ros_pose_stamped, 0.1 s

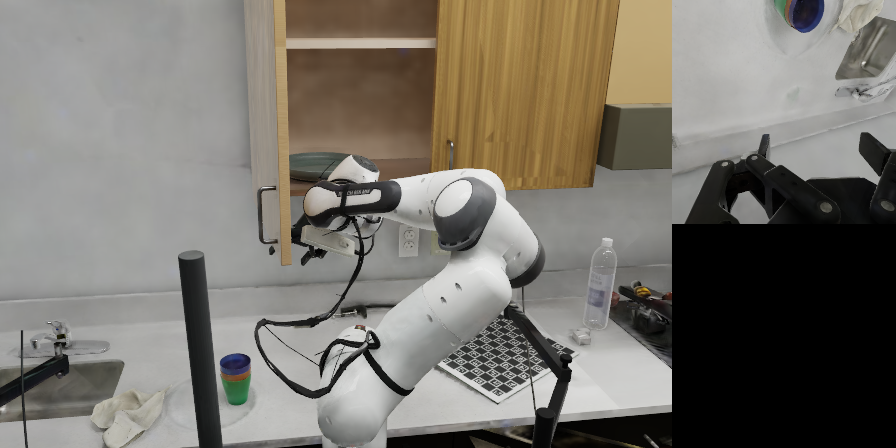R 553 -49 355, 48 41 -78, -3 89 45, 88. Camera -786 341 907, 88 -35 -32, -36 -93 0
pose: {position: {x: 0.5531, y: -0.0490, z: 0.3551}, orientation: {x: 0.043, y: 0.942, z: 0.227, w: 0.244}}
gripper: {position: 0.0882}

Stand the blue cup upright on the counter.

pose: {position: {x: 0.5478, y: -0.0199, z: 0.3225}, orientation: {x: -0.047, y: 0.926, z: 0.242, w: 0.286}}
